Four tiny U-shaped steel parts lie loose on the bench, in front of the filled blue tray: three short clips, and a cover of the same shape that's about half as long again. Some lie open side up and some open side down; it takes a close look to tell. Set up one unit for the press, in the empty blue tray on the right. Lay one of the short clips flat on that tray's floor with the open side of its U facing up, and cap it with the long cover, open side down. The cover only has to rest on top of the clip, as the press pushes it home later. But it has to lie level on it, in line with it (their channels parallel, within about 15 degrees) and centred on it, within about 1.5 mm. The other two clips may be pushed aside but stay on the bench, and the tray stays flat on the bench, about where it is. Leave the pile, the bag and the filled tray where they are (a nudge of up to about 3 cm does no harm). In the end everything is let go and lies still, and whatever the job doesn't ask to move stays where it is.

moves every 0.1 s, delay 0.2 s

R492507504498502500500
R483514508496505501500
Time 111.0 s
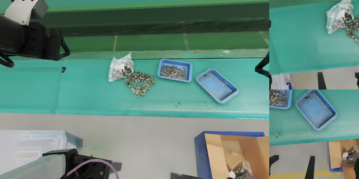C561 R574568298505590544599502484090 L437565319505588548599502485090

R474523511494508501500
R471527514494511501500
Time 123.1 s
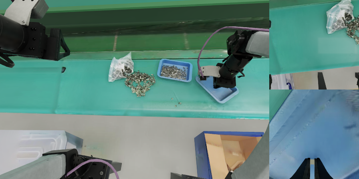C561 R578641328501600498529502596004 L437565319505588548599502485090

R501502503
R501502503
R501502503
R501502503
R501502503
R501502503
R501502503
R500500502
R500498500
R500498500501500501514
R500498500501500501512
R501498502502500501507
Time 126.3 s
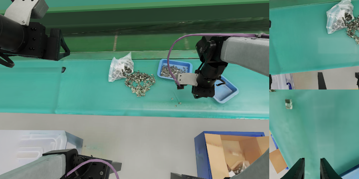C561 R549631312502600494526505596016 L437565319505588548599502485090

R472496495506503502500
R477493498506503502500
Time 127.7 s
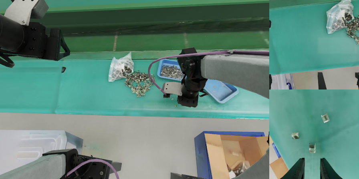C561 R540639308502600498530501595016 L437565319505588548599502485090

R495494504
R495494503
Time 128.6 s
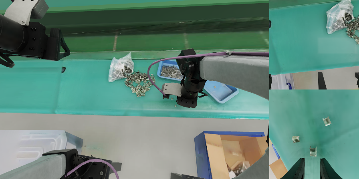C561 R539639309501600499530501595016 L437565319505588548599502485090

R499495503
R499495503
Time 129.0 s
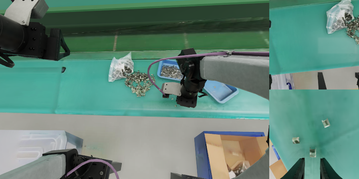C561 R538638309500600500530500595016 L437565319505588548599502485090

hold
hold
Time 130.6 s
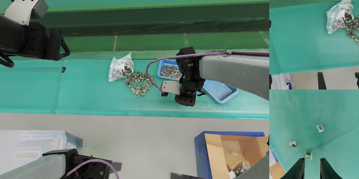C561 R537638311500600502530498595016 L437565319505588548599502485090

R500511495
R500507496
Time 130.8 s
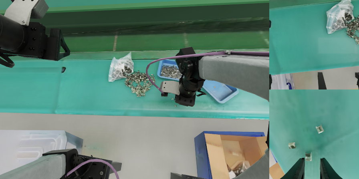C561 R537640311500600501531499595016 L437565319505588548599502485090

R500503498
hold
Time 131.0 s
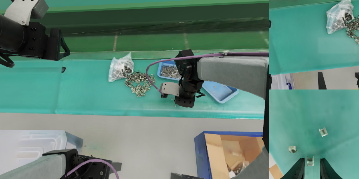C561 R537641310500600500531500595016 L437565319505588548599502485090

hold
hold
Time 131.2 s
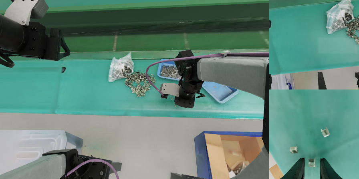C561 R537641310500600500531500595015 L437565319505588548599502485090

R500502500
R500502500500500500495
R500502500500500500495
R500502499500500500495
R500502498499500500495
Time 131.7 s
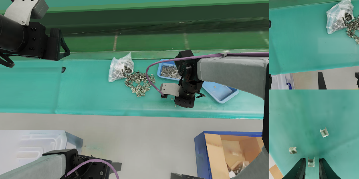C561 R537641310500600500531500595011 L437565319505588548599502485090

R500502498499500500495
R501502498499500500495
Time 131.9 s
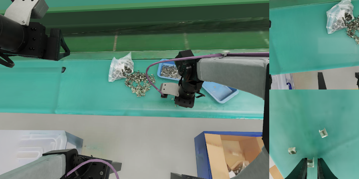C561 R537641310500600500531500595007 L437565319505588548599502485090

R501502498499500500495
R501502498499500500495
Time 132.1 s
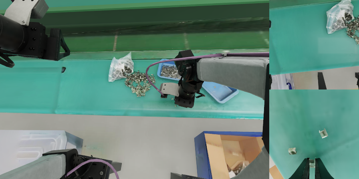C561 R537641310500600500531500595005 L437565319505588548599502485090

R501502498499500500495
R501489498499500500508
R501476498
R504470499
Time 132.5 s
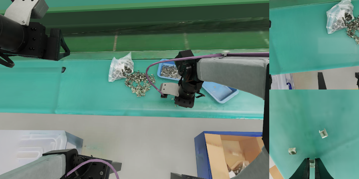C561 R537641310500600500531500595006 L437565319505588548599502485090

R507464503
R519462511
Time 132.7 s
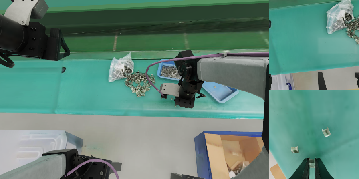C561 R537639309500600498531502595006 L437565319505588548599502485090

R530463516
R530470513
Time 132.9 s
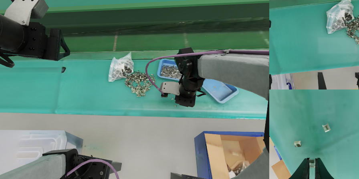C561 R539636311500600498531502595006 L437565319505588548599502485090

R533475513
R535480512500497499500
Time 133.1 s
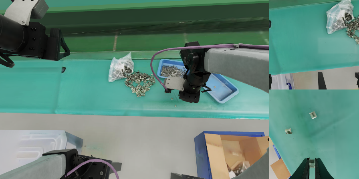C561 R543633313499600499533501594006 L437565319505588548599502485090

R536481515500496499500
R541486517500497499500
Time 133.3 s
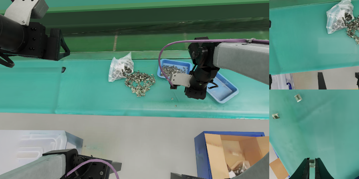C561 R547631315499600500532500595006 L437565319505588548599502485090

R543491515499496499500
R540493513498496499500
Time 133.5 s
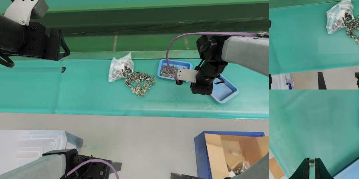C561 R553630319499600501533499594006 L437565319505588548599502485090

R540495514498496499500
R537496513499496499500
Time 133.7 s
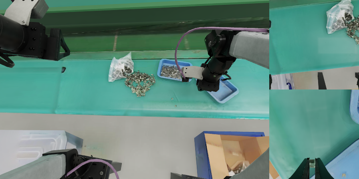C561 R560630321499600501533500595006 L437565319505588548599502485090

R534497511499497499500
R528497507499497499500
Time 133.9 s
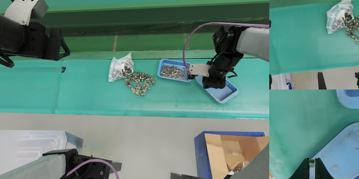C561 R565631324499600501532499595006 L437565319505588548599502485090

R523497506499497499500
R519498505499497499500
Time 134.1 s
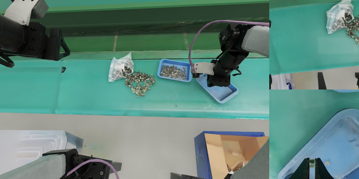C561 R570632326499600501532500595006 L437565319505588548599502485090

R517498504
R516498503
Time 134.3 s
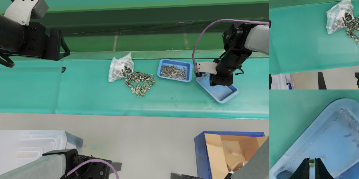C561 R572633327499600500530500595006 L437565319505588548599502485090

R515497503
R513495502
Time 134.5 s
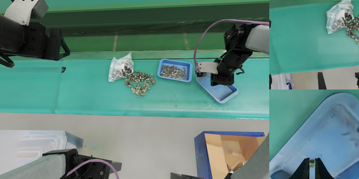C561 R573634327499600500530500595006 L437565319505588548599502485090

R512496502
R511497502
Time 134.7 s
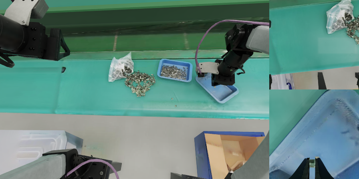C561 R574634328499600500530501595006 L437565319505588548599502485090

R511500503
R510499503
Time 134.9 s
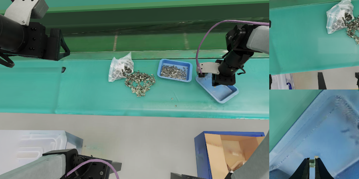C561 R575635327499600499530501596006 L437565319505588548599502485090

R510496504
R509493504
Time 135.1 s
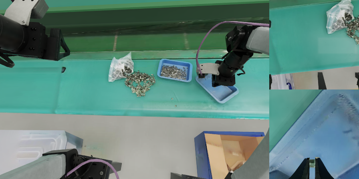C561 R575636327499600498529502596006 L437565319505588548599502485090

R509493503
R509493503
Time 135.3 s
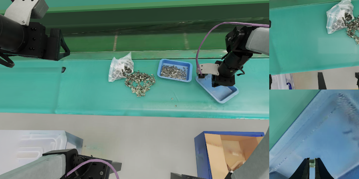C561 R575636327499600499529502596006 L437565319505588548599502485090

R509493503
R508494502
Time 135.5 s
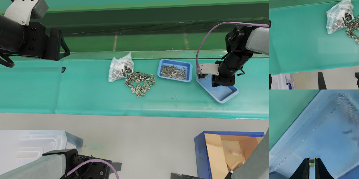C561 R576636328499600499529501596006 L437565319505588548599502485090

R505496500
R502497498
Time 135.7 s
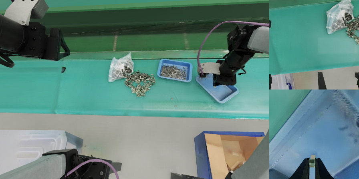C561 R577635329499600500530500596006 L437565319505588548599502485090

R501498498
R500498498
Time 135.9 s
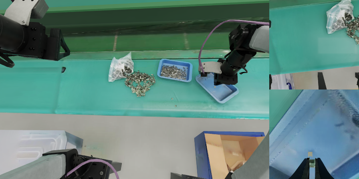C561 R577635329500600500529500596006 L437565319505588548599502485090

hold
hold
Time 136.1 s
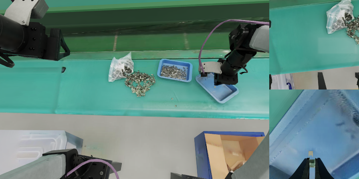C561 R577635329500600500529500596006 L437565319505588548599502485090

hold
hold
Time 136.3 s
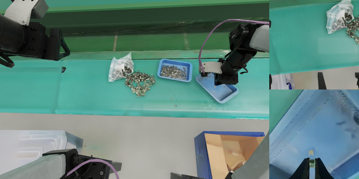C561 R577635328500600500529500596006 L437565319505588548599502485090

hold
hold
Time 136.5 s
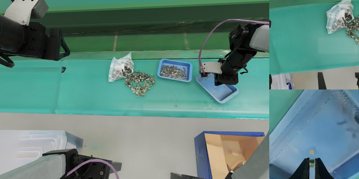C561 R577635328500600499529500596006 L437565319505588548599502485090

R501503499
R503506498
R503508498
R503510498
R503513498
R503512499
R502512499
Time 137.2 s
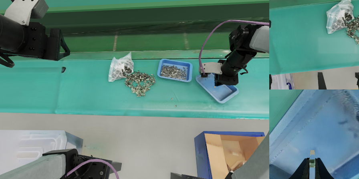C561 R578636328500600499529500596006 L437565319505588548599502485090

R502512499
R502512498
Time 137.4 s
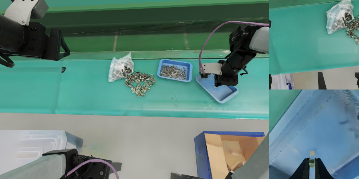C561 R578636328500600500529500596006 L437565319505588548599502485090

R502511498
R501510498
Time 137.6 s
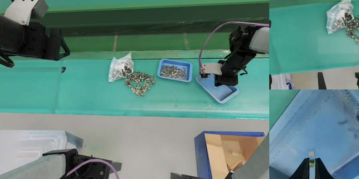C561 R578636328500600500529500596006 L437565319505588548599502485090

R501510498
R501510498
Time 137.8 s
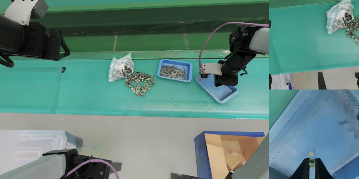C561 R578636328500600501529499596006 L437565319505588548599502485090

R501510498
R501509498
R501505499
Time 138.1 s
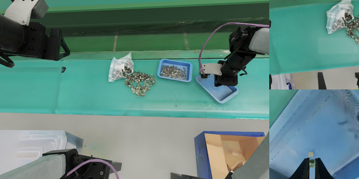C561 R578638328500600500529500596006 L437565319505588548599502485090

hold
hold
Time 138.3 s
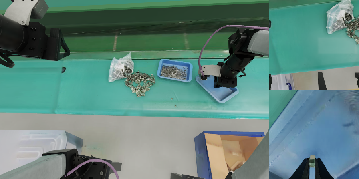C561 R578639327500600499529501596006 L437565319505588548599502485090

hold
hold
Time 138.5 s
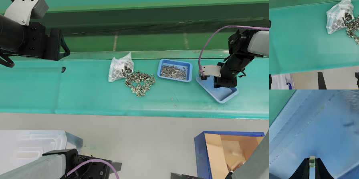C561 R578639328500600500529500596006 L437565319505588548599502485090

hold
R499499499500500501514
R500499499500500501511
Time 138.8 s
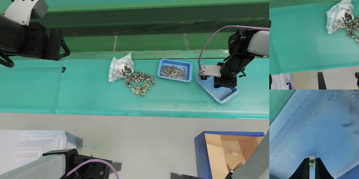C561 R578639328500600500529500596008 L437565319505588548599502485090

R499499499500500501505
R499500499
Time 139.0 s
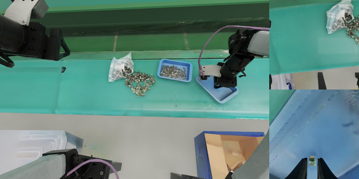C561 R579639328500600500529500596018 L437565319505588548599502485090

hold
hold
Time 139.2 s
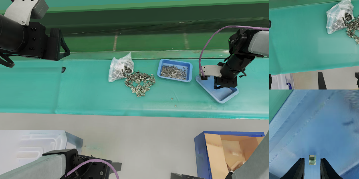C561 R579639328500600500529500596016 L437565319505588548599502485090

hold
R498494500
R499489501
R495478502500500500524
R492467504500500500524
